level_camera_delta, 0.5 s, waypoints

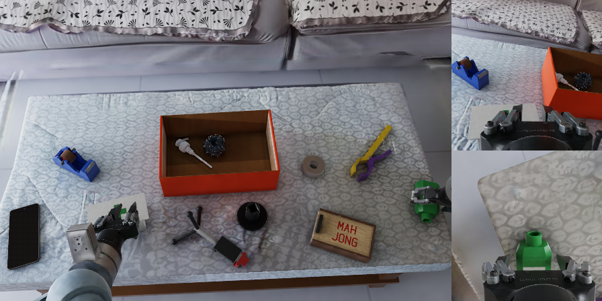R 507 947 419, 6 97 25, -96 0 26, 75. L -216 827 366, 2 60 80, 99 -15 8, 31. Camera 967, 0 85 52, 100 0 0

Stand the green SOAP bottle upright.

R501501501500499500438 L547475599501483474519
